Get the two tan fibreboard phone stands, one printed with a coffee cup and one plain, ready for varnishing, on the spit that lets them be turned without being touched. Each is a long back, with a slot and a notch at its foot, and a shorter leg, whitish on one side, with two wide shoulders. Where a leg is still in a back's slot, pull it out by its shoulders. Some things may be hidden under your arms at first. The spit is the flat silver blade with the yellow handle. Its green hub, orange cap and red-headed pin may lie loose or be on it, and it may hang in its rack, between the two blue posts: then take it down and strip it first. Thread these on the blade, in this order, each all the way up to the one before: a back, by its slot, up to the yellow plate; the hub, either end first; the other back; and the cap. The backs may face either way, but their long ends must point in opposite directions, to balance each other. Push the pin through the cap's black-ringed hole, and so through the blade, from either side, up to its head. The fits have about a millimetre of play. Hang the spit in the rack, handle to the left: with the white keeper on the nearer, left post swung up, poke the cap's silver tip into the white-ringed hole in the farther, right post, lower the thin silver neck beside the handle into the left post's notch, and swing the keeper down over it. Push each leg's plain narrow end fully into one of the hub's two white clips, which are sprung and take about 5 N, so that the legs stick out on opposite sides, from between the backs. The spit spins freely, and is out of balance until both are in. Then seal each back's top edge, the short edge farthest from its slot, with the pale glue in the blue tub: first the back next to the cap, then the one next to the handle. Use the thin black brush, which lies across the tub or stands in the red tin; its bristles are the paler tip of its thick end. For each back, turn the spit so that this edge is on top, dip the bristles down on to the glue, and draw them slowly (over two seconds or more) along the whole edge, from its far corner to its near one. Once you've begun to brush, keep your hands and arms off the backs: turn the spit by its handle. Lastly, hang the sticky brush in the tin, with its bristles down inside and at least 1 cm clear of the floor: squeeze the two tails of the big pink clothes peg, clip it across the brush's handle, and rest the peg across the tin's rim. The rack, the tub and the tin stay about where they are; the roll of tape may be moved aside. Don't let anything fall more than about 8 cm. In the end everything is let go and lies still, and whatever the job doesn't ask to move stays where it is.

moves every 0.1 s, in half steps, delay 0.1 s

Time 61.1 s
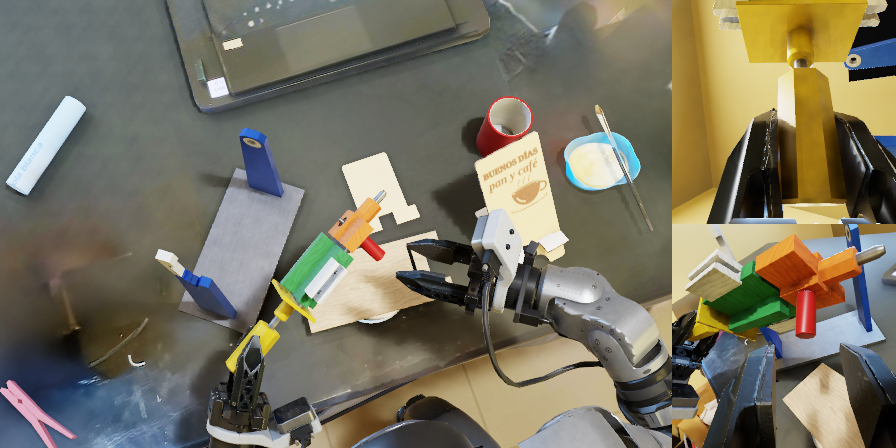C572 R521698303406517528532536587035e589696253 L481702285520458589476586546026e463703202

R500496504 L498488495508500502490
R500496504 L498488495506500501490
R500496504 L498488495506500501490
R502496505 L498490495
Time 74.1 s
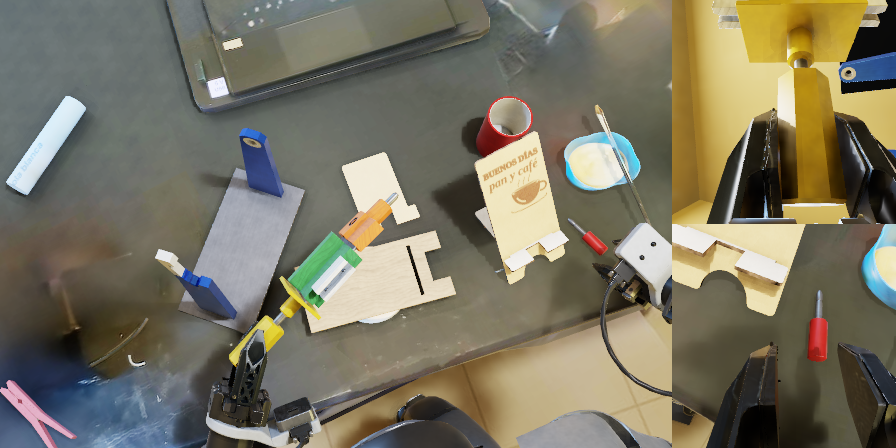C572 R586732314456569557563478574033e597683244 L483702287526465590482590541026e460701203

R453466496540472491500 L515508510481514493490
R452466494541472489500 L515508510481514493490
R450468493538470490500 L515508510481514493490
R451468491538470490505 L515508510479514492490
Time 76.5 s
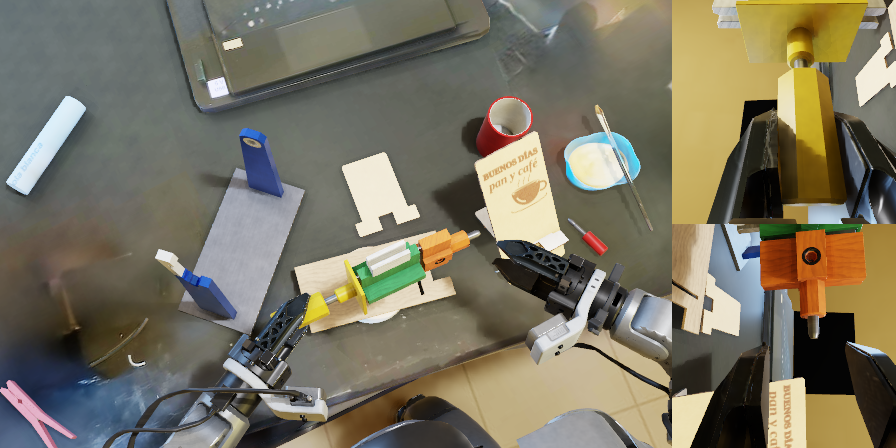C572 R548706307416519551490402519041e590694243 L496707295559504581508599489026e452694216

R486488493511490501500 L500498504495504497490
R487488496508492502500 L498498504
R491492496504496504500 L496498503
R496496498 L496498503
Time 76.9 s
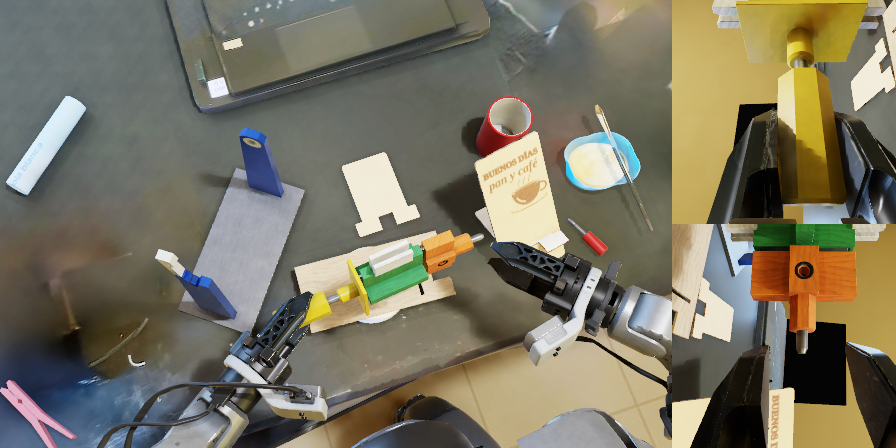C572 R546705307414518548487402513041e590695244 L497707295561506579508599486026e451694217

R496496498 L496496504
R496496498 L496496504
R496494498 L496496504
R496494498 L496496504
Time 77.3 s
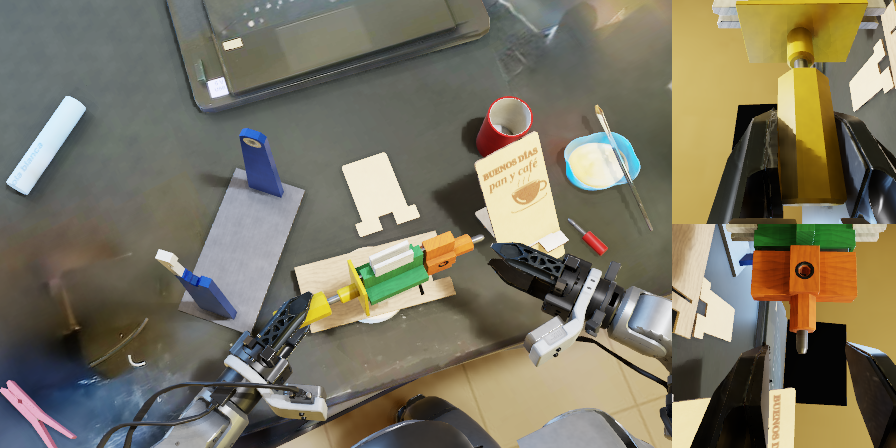C572 R546705307414518548487402513041e590695244 L497707295561506579508599486026e451694217

R496494498 L496496504
R495494497 L496496504
R495494497 L496496503
R496494498 L496496503
R494494499 L497496501
R494494499 L497496501
R496494498 L497496501
R496494498 L497496501
R496494498 L497496501
R494494499 L497498501
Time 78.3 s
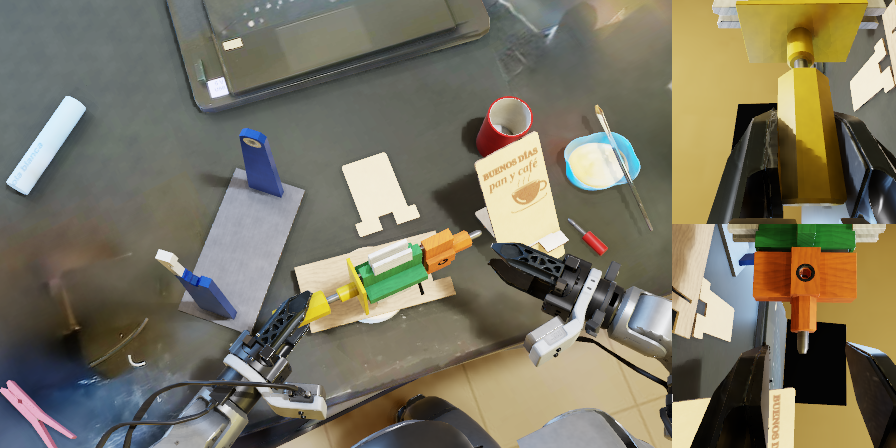C572 R546705306414517548488402513041e590695244 L497707296561506579508599486026e451694217

R495494497 L497498501
R495494497 L496498503
R495494497 L496498503
R496494500 L496498503
R496494500 L496498503
R496494498 L496498503
R496494498 L496498503
R496494498 L496498503
R490496502 L496498503
R484496505
R467500513499498506500
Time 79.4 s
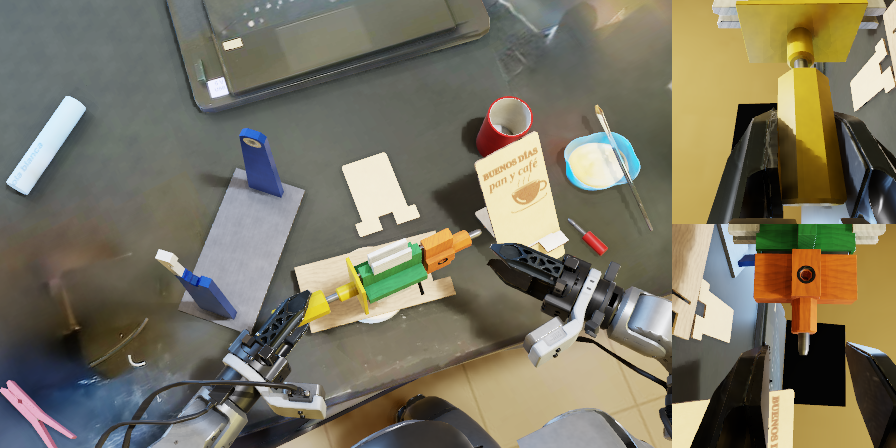C572 R546705306414517548488402513041e590695245 L496707296561506579509599486026e451694217

R453502519499498506500
R453504519497498505500
R461506516
R473506509
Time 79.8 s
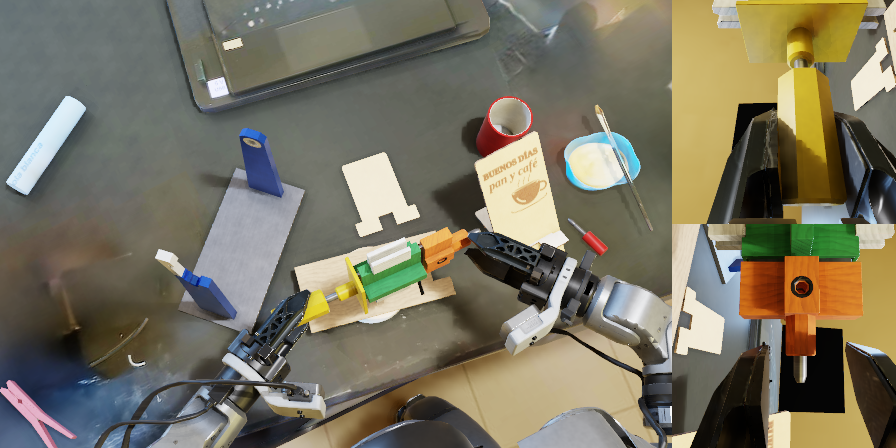C572 R539705310413515547490401513041e587698247 L496707296561506579509599486026e451694217

R482502504
R489500499
R492498498
R492498498501498503460
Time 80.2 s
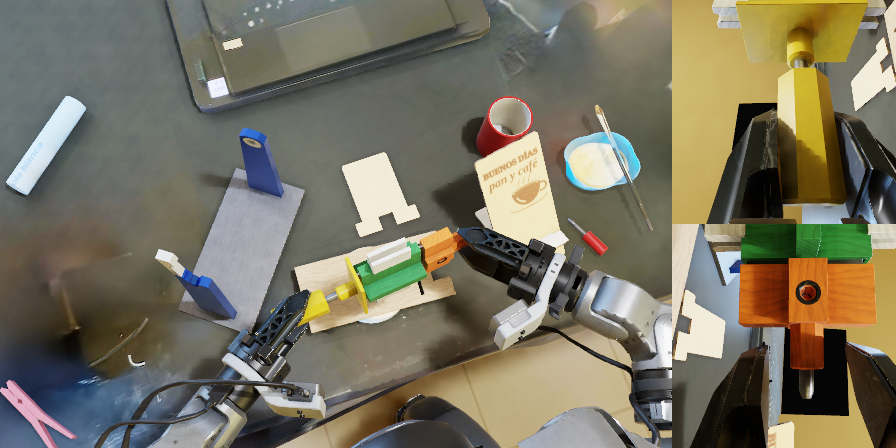C572 R537706311413516547490402514041e586699249 L496707296561506579509599486026e451694217

R492498498501498503460
R494498499501498503472
R495498497498500504483
R495498497498500504483
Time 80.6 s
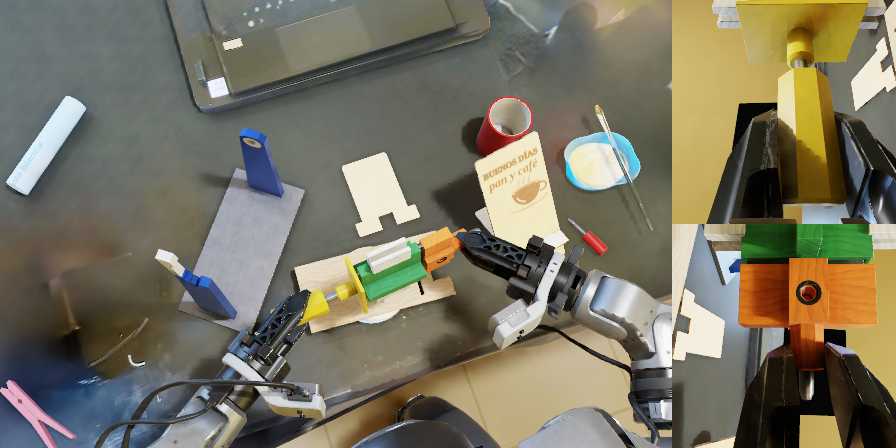C572 R537706311413516547489401513018e586699249 L496707296561506579509599486026e451694217

R495498497498500504483
R495498497
R496498498
R502496501
R508496502
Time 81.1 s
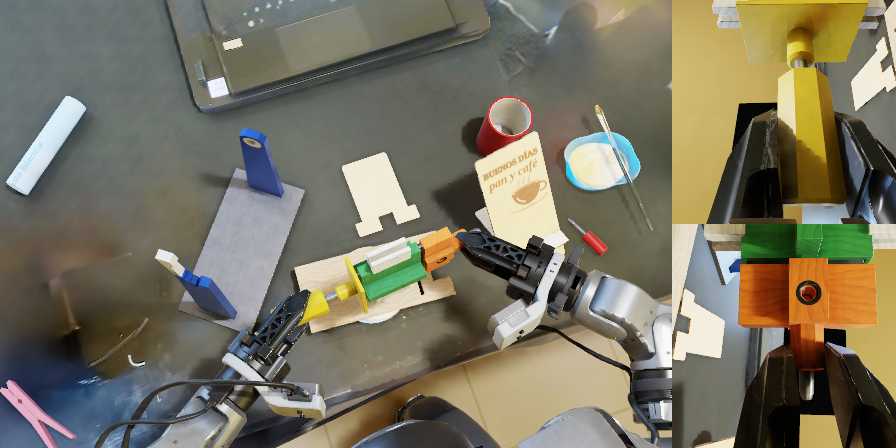C572 R537706311413516547489401513018e587699249 L496707296561506579509599486026e451694217

R517496506
R522496509
R525496513
R523496512
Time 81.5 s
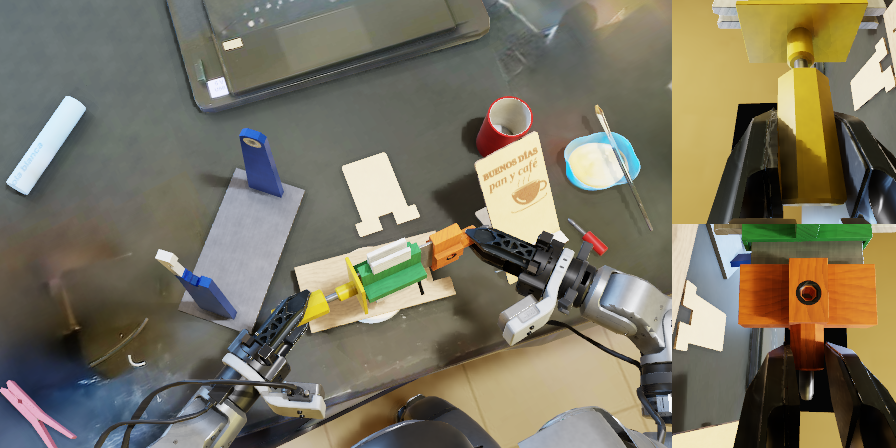C572 R541706313413516547489402514018e588697250 L496707296561506579509599486026e451694217

R521494511
R513492506
R509490504
R509490504
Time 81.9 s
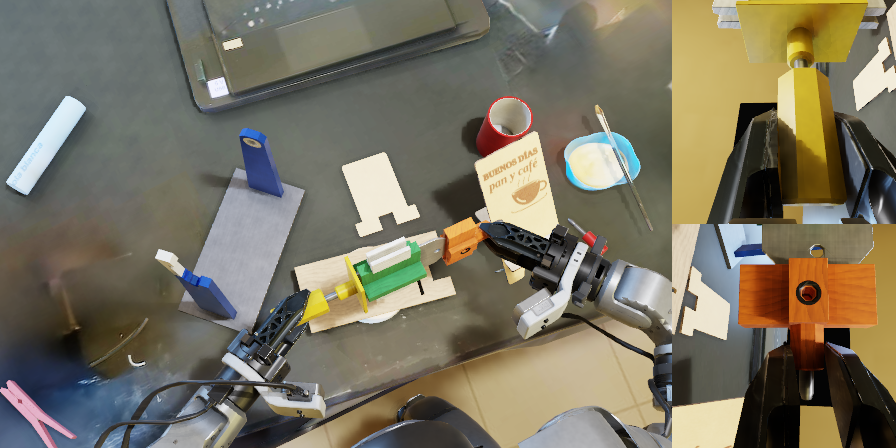C572 R544706314414517547489402515018e589696252 L496707296561505579509599487026e451694217

R512490508
R510490507
R508492506
R505492503
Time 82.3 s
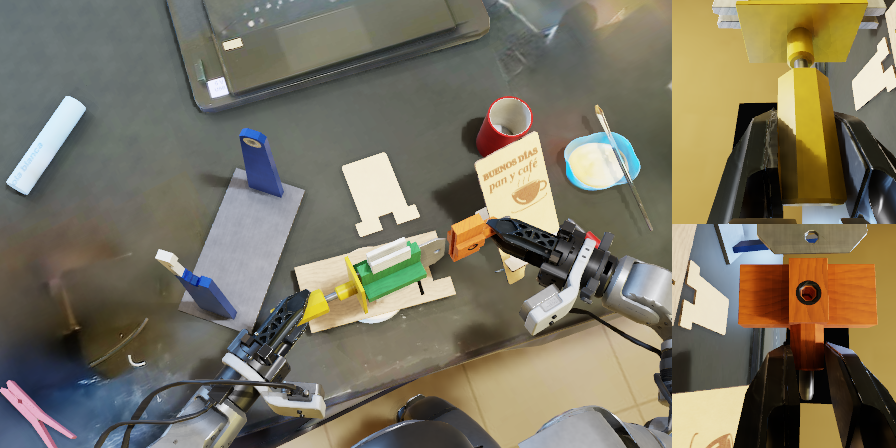C572 R546706315413517547489402515018e590695253 L496707296561506579509599486026e451694217

R503494504
R499494502
R499494502
R497494501
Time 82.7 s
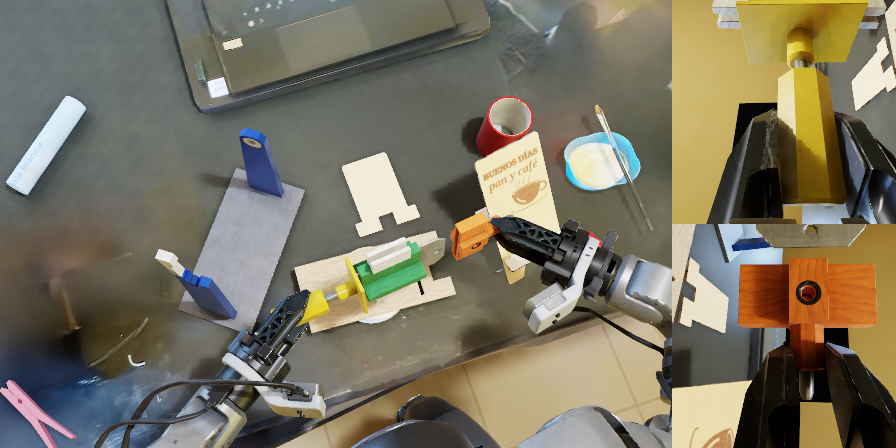C572 R547706315413516547490402515018e590695254 L496707296561506579509599486026e451694217

R497494501
R497494501
R497494501
R497492501
R498494499
R498496499
R498494499
R498496499
R498496499
R500496500
hold
hold
hold
R500496500
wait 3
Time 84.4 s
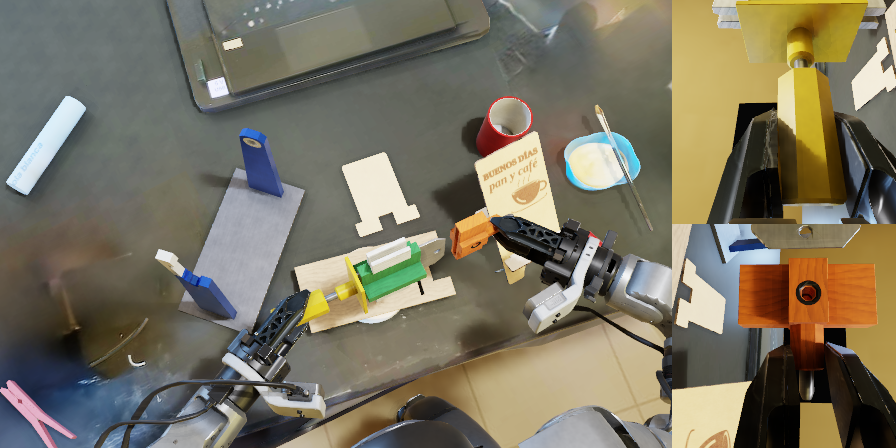C572 R547705315413515547491401514018e590695254 L496707296561506579509599486026e451694217

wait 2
R496496507498504504490 L497496496501498498490
R494492513495508506490 L496494494
R490486524487518513490 L492486489506498496490
R488484532481524520490 L488480487509498496490
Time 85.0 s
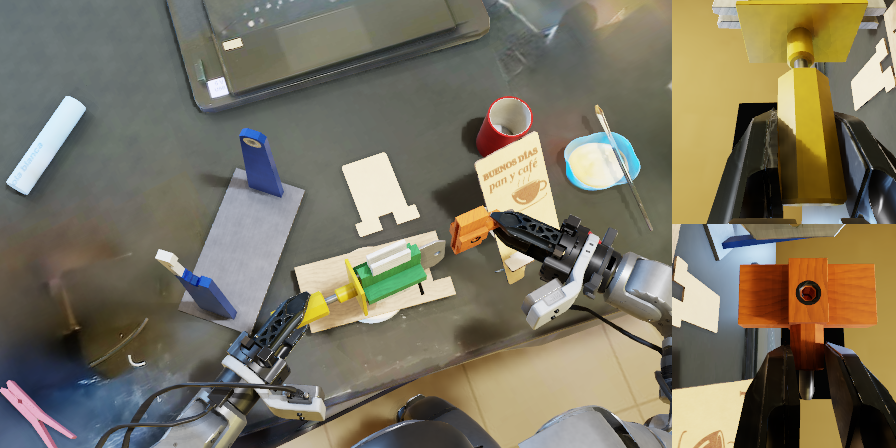C572 R546704318415513551495402517018e590695253 L496706295560505580509599487026e451693216

R489482539477528524490 L487478485510498494490
R490484542473530522490 L489478481510500494490
R491486545470530523490 L489476481510498494490
R490486547470532523490 L487476480510498494490
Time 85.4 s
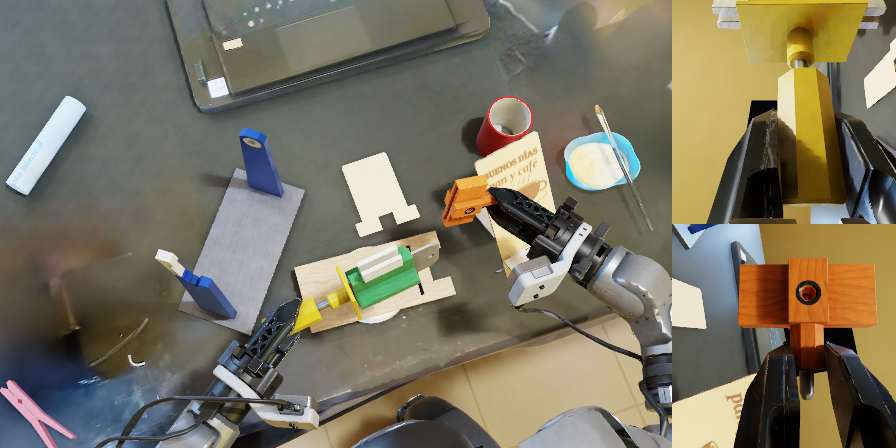C572 R545701325424511564512406530018e588698252 L493703292559499580512599492026e450692213

R488486550472532524490 L489476481510498494490
R487484549473530522490 L487478482510498494490
R485486548471530521490 L487478480510500494490
R485488548471530521490 L487478480510498494490
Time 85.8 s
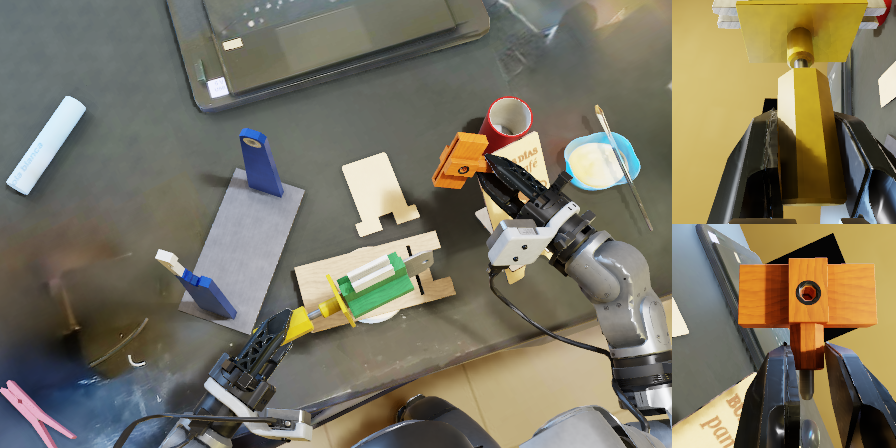C572 R543697334435511575532414541018e584701254 L491699289558493581515599498026e450690209

R484492546470530523490 L487478480510498494490
R484494546471530521490 L487478482510498494490
R483502543470530521490 L487480482512498495490
R483506543469532518490 L487482480510500494490
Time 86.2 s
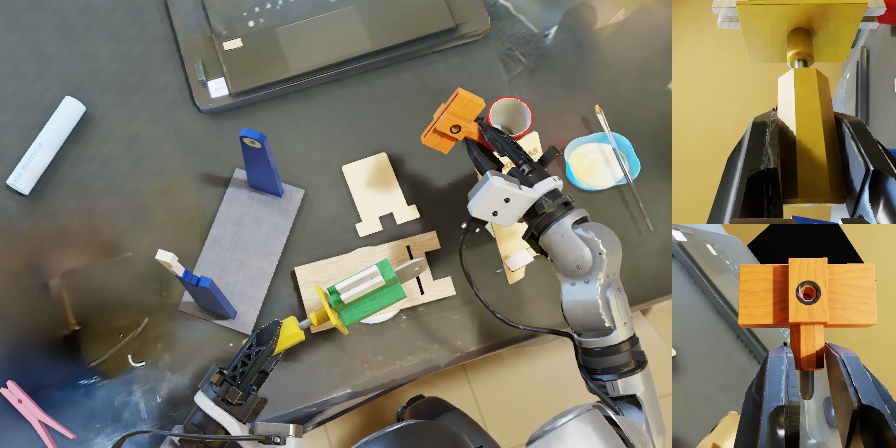C572 R541695342447516584553429546018e577704261 L489696286557486581519598504026e449687207

R485514544470532516490 L486482479510500494490
R485518544470532516490 L486482479510498494490
R485526544469532513490 L484484479510498494490
R484530546469534513490 L486486479512498495490
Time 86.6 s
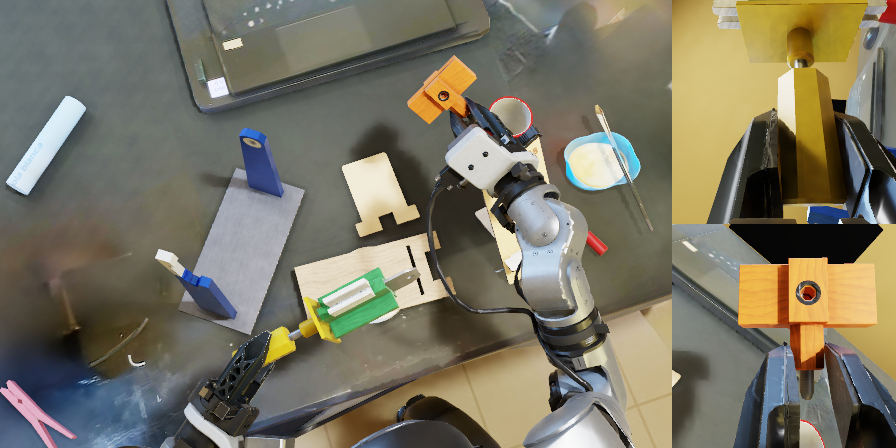C572 R537697350461526588569445547018e568705271 L487692282556479580522597510026e449685204

R481536547469534513490 L484486479512498495490
R479538546468534515490 L483488480511498496490
R479542543470532514490 L480490481509498496490
R476544539470532514490 L480490481509498496490
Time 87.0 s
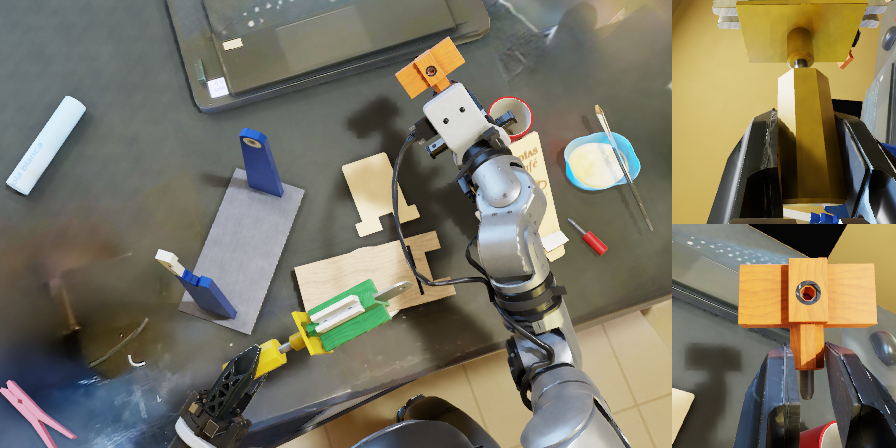C572 R534702357473538588581460542018e558703279 L485690279555472579525595516026e449683202

R475550532471532513490 L481492479509498496490
R476552526471532513490 L479492479509498496490
R476556513472532511490 L479492479510498494490
R478556504472532511490 L479492480509498496490
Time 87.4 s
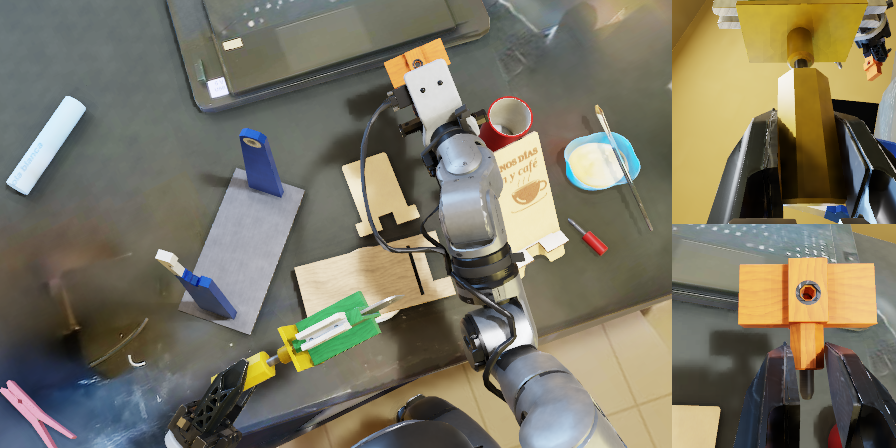C572 R531714362487554583593478529018e545699284 L482687275553464577528593524026e449682201

R483556494474530512490 L479492479511498496490
R487552487474530512490 L479494479511498496490
R492544480477530511490 L479494479509496496490
R494536477479530512490 L478496478509496496490
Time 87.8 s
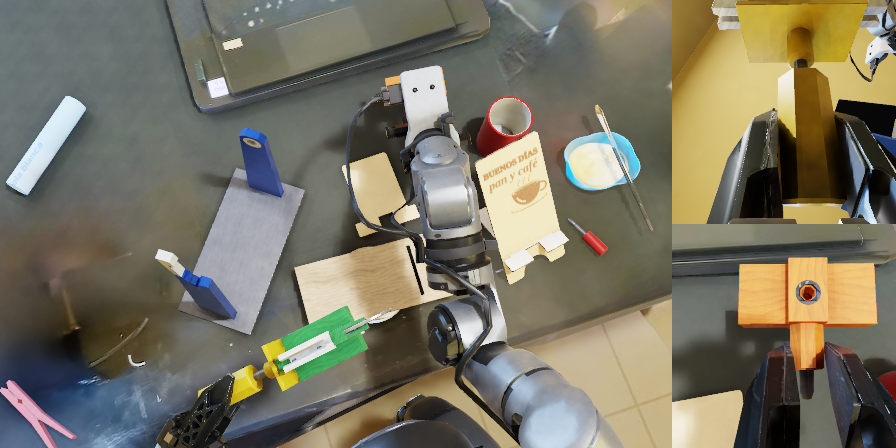C572 R530726359499569573599491511018e537697284 L479685272552457574531590531026e450681199

R500532473480530513490 L478496478509498496490
R501528471480528513490 L479496480509498496490
R496508485490516506490 L486500488
R493506492496508504490 L489502490503498499490
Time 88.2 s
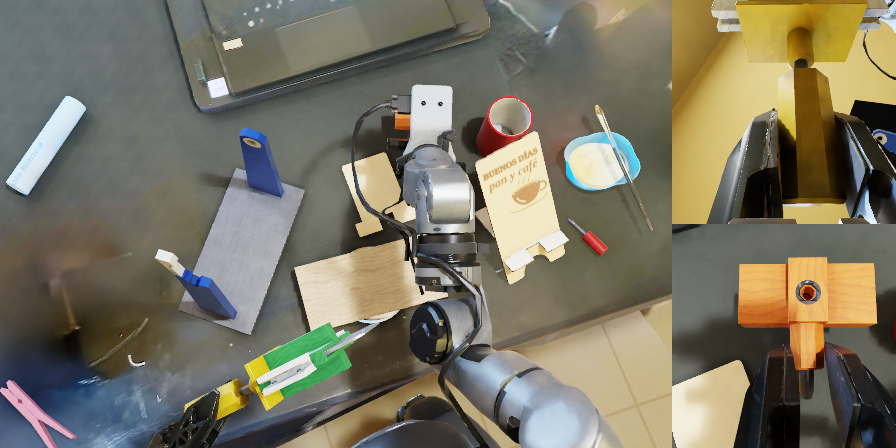C572 R533735353506579561600499492018e533695283 L476683269550451571534587536026e450680199

R490506497499504502490 L490504493
R487502500499502502490 L490504493
R486502506 L491506496
R484500510506496496490 L495506497
